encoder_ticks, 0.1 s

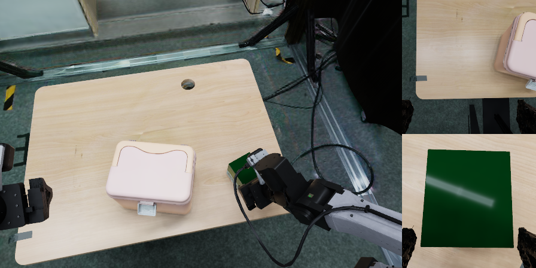R joints 35 81 42 -17 8 11, 294 -138 75, 53 18 -83, 35 -94 2, 93. L joints 11 76 99 -85 7 11, 271 345 319, 47 -2 -88, -3 -100 0, 94. Camera 72 57 810, 47 -9 -88, -19 -98 0
2443,2975,2524,1852,2143,2173,93,2175,2913,3172,1083,2125,2173,94

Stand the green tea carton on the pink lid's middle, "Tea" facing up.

2431,3027,2522,1938,2132,2165,94,2175,2913,3172,1083,2125,2173,94
